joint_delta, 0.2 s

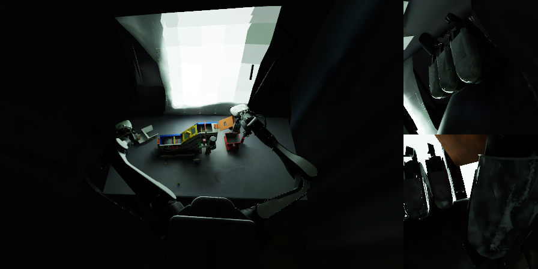R joints 9 -63 63 -38 -39 -24, 515 -103 238, -3 41 -91, -99 -13 -2, 69, tips 27 118 76, 29 24 82, 27 73 8, 43 70 -3, 56 69 -17. L joints 69 -46 81 -75 -29 66, 473 500 94, 38 -41 -83, 73 68 0, 34, tips 26 -99 81, 27 -38 83, 22 -72 16, 38 -71 6, 54 -70 -5. Camera -198 31 1221, 54 4 -84, 9 -100 2

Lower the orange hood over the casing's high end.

R492472517504505497455 L500500500500500500506t500500500i500499500m500500500r500500500
